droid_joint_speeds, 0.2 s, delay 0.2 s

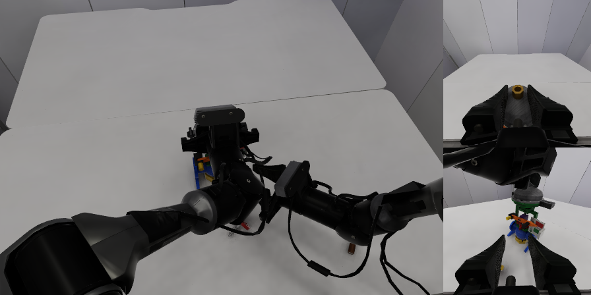R joints 22 112 -33 -29 -62 4, 351 -56 123, 64 74 -22, 76 -64 5, 41. L joints -56 117 -79 -84 -57 61, 442 14 216, 96 8 -26, 8 -100 -3, 34. Camera 14 44 688, 60 -6 -80, -10 -99 0

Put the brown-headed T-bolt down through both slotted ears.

[0.00, -0.13, 0.01, -0.02, 0.37, -0.41, 0.57, 0.03, -0.30, 0.03, -0.01, 0.12, 0.18, 0.64]
